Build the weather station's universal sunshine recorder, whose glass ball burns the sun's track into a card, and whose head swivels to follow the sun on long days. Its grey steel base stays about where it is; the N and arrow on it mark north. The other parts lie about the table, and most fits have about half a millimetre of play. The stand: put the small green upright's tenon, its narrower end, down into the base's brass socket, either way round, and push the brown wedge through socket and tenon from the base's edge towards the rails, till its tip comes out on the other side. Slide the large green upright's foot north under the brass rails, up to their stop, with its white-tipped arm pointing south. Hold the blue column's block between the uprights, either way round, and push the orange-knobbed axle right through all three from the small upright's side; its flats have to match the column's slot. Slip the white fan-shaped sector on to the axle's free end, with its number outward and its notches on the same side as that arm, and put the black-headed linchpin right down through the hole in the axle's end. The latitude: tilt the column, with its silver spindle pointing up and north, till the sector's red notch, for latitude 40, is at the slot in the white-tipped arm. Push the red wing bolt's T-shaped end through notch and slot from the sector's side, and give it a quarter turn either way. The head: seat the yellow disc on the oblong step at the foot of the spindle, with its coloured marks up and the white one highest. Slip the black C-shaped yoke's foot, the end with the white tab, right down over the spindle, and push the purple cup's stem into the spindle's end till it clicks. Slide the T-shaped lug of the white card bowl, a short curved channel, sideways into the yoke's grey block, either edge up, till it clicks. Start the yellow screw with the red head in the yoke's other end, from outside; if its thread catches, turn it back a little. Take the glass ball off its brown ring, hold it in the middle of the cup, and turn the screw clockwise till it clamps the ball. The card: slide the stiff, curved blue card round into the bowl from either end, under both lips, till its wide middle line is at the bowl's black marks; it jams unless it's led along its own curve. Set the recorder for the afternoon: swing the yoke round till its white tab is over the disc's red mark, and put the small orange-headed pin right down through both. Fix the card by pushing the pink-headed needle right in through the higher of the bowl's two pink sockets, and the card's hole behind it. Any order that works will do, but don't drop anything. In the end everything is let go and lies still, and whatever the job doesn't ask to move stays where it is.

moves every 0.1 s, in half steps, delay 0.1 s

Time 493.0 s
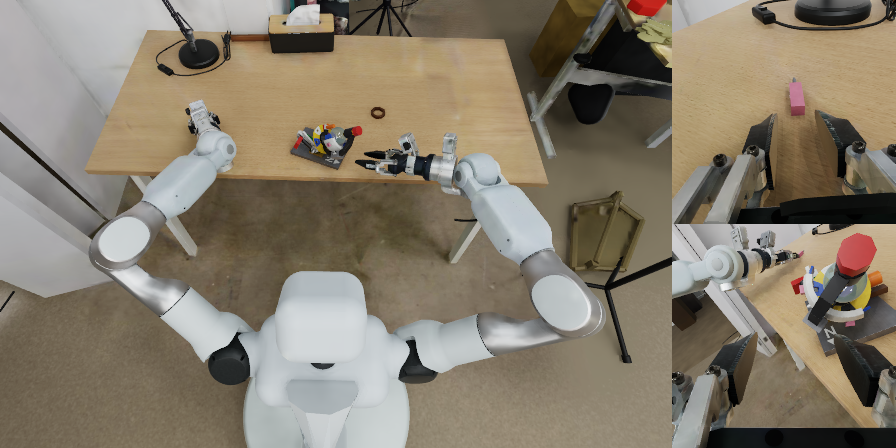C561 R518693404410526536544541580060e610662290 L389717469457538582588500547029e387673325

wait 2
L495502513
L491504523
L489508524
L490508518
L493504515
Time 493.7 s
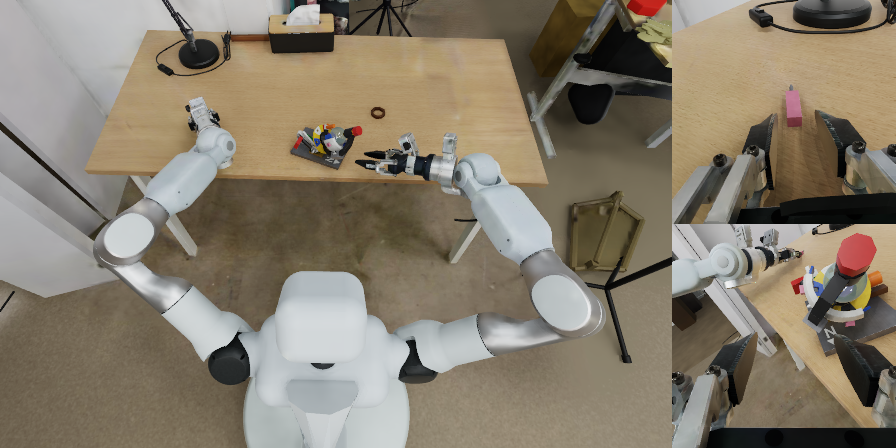C561 R518693404410526536544541580060e610662290 L388718473457538582588499547029e388674327

L491506513
L491508513e498516512
L491510513e497516514
L490510510
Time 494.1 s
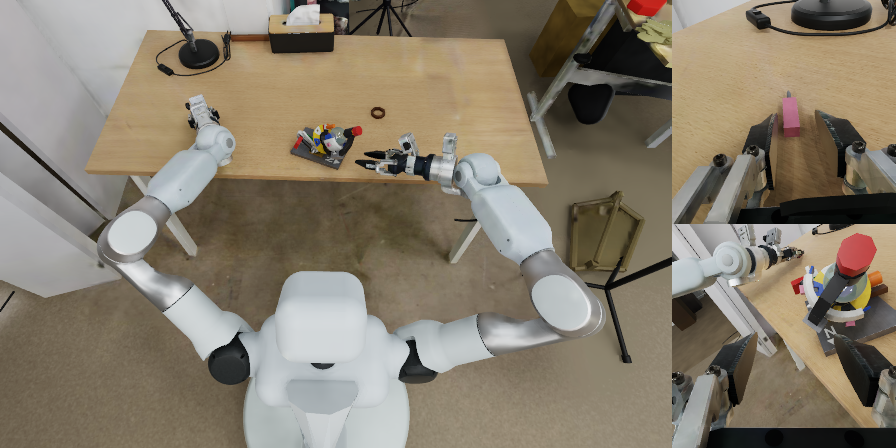C561 R518693404410526536544541580060e610662290 L387718475457538582589499546029e388675329

L493504507500498502471
L497502504500498502471
L498502500500500500482
L496504499500500500490
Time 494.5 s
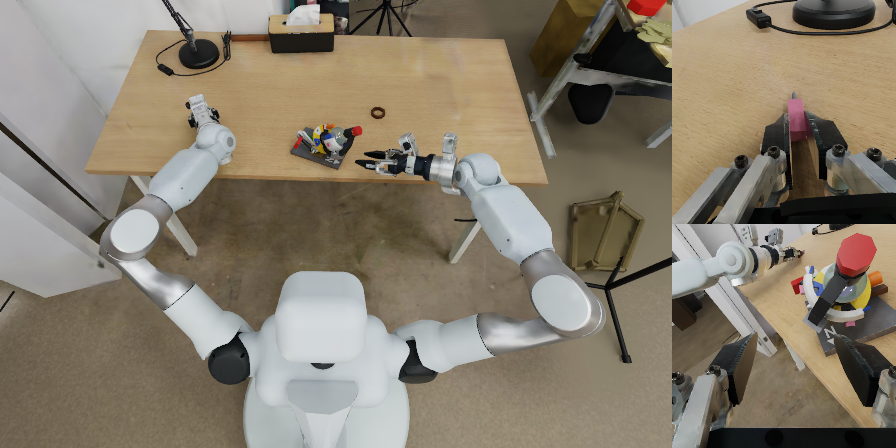C561 R518693404410526536544541580060e610662290 L386719477457538582588500547011e389676330

L496504499500500500490
L498502500500500500490
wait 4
L507478495498502502490
L514454491497504504490
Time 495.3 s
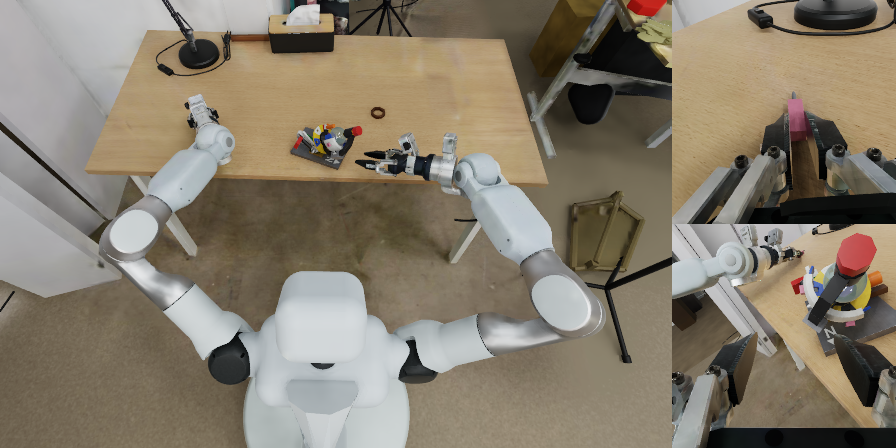C561 R518693404410526536544541580060e610662290 L386719476457538582588500547011e388676330

L535450477501510506490
L554466464500516508490
L562486457496518509490
L560488457496518511490
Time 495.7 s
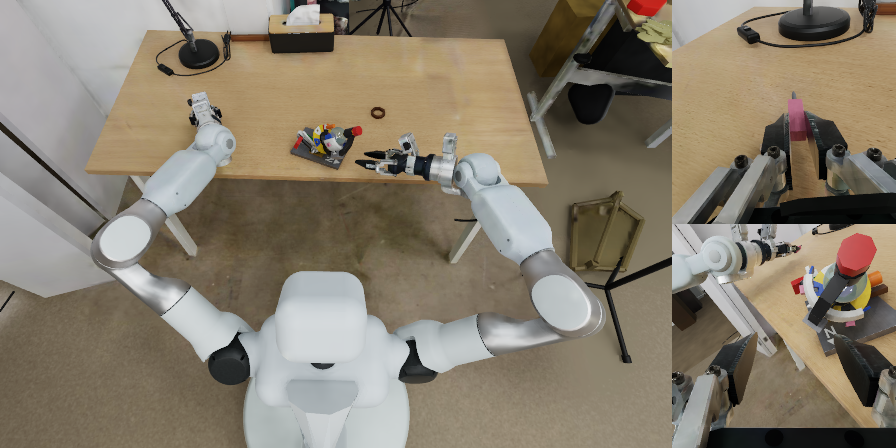C561 R518693404410526536544541580060e610662290 L393712471462537585592505540011e387673324

L562486455498518512490
L562488455496518511490
L543492470496512507490e488500481
L541490470499512506490e486502481
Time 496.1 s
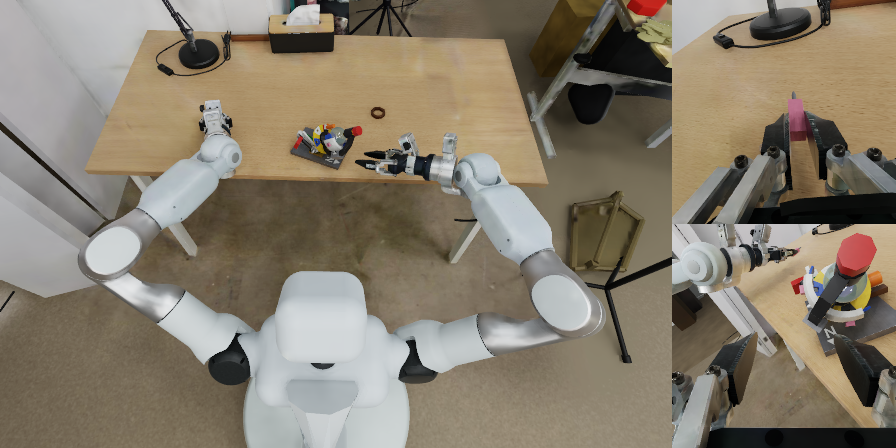C561 R518693404410526536544541580060e610662290 L405709463469536588595513528011e384670318

L551490461498514508490
L564484456498518512490
L543488470498512508490
L541490470498512508490
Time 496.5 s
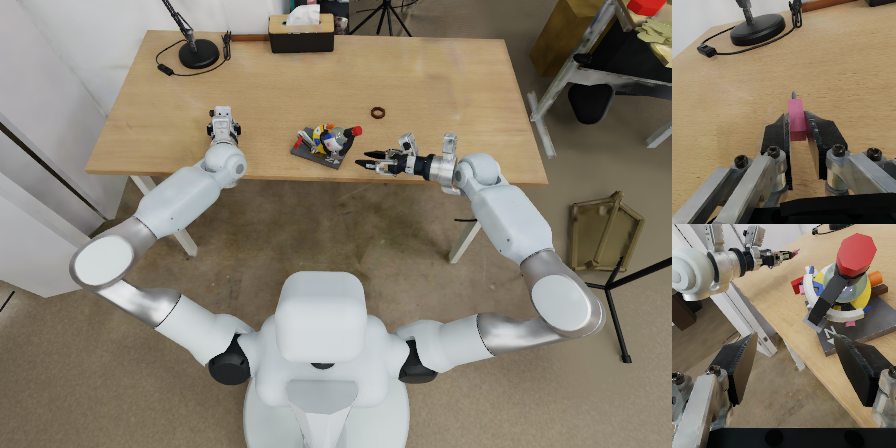C561 R518693404410526536544541580060e610662290 L414707456475536590596519519011e382669313

L552490464498516510490
L564484456498520510490
L543488470496512507490
L543486470498512508490
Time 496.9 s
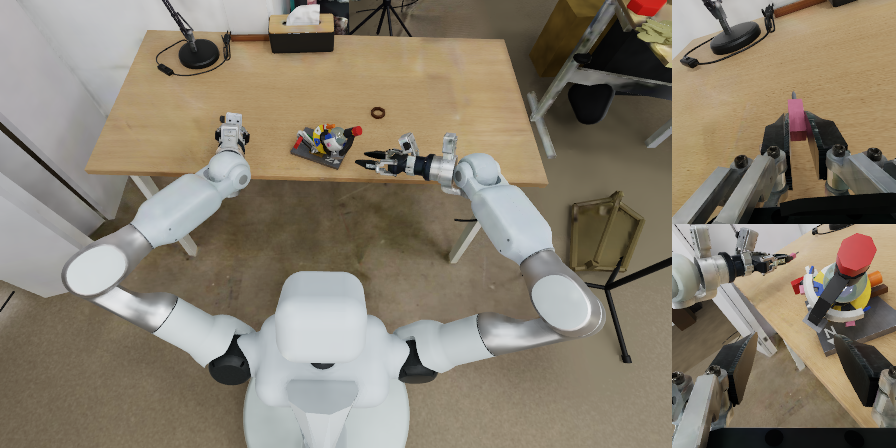C561 R518693404410526536544541580060e610662290 L424706449483536592597525508011e381668309

L552488464498516510490e496496481
L562484455498518510490
L541488470499512506490
L543488470498512508490
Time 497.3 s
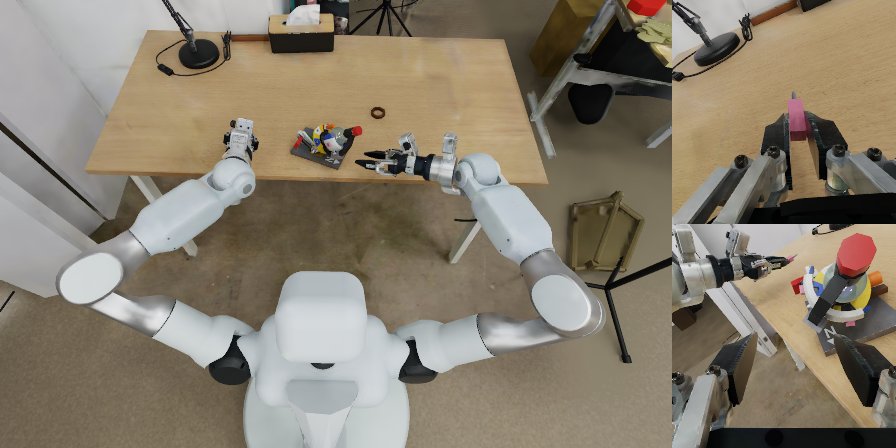C561 R518693404410526536544541580060e610662290 L434704443490537592595531498011e381667306

L551488461498516510490
L564482456498520512490
L543488470498512508490e515474475
L540486471500512508490e522470474
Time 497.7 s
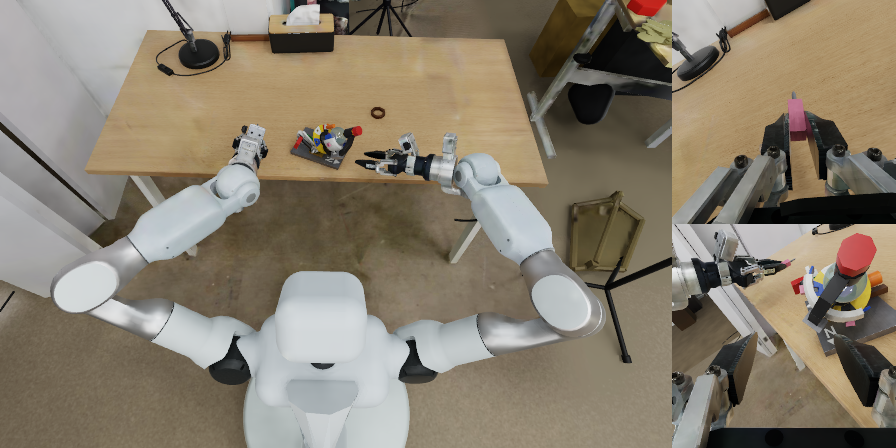C561 R518693404410526536544541580060e610662290 L442703436496539592593536489011e381666303

L550486463498514510490
L558486455498516512490
L543488470498512508490
L541488470498512508490e522474472
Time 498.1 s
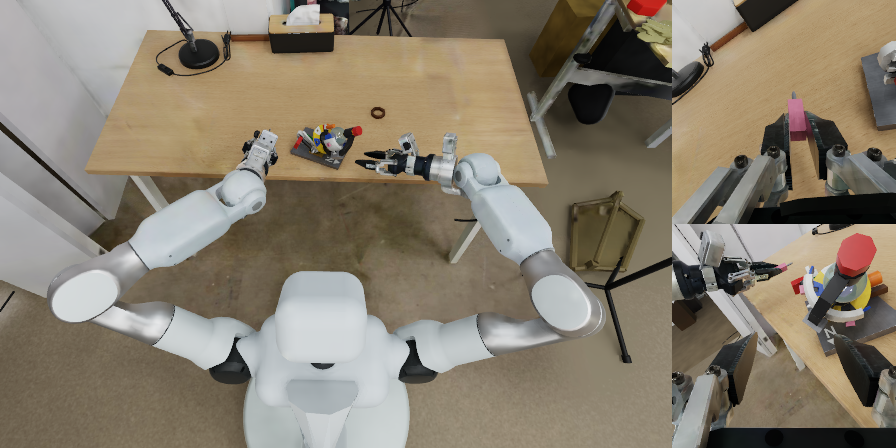C561 R518693404410526536544541580060e610662290 L453700429503540592588542479011e385660297

L550486463498516510490e530466463
L560482455500518512490
L535490470498510508490
L539490471498512508490
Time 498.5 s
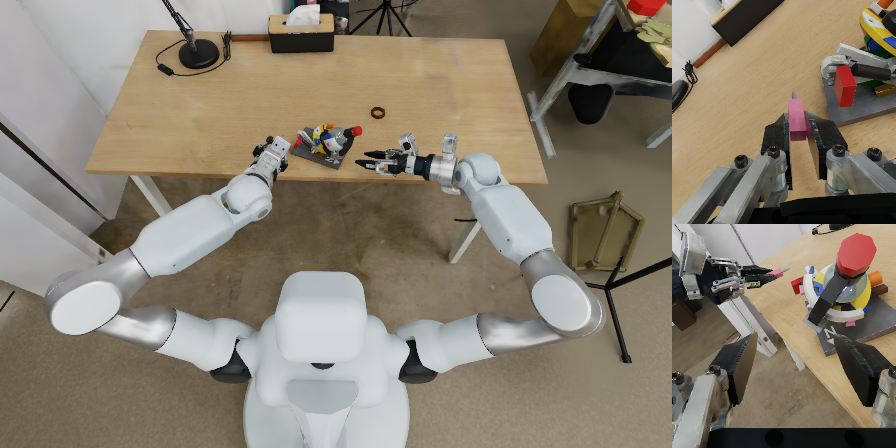C561 R518693404410526536544541580060e610662290 L463698422510542590583547469011e389656292

L550488463498516510490e534470462
L562482455500518510490e546460452
L537486471500510508490
L534490472498510508490
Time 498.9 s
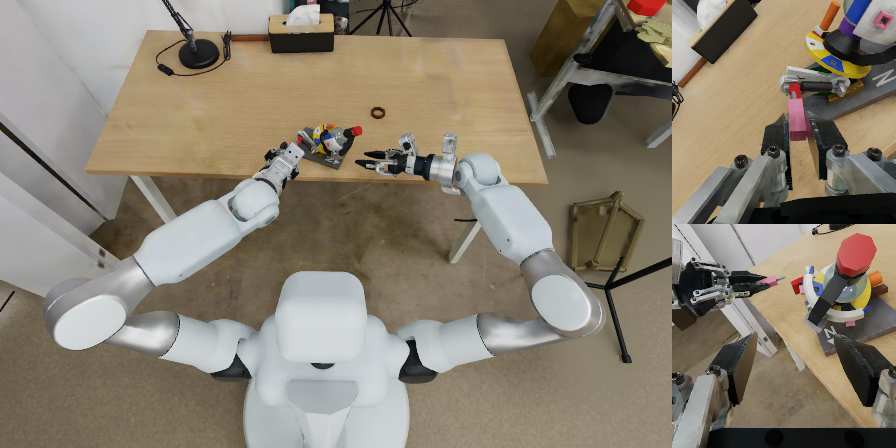C561 R518693404410526536544541580060e610662290 L473696415517544588576551460011e394651286

L548488463496514509490e536476464
L557480461500516510490e546470454
L536480475501510506490
L529490486499508506490
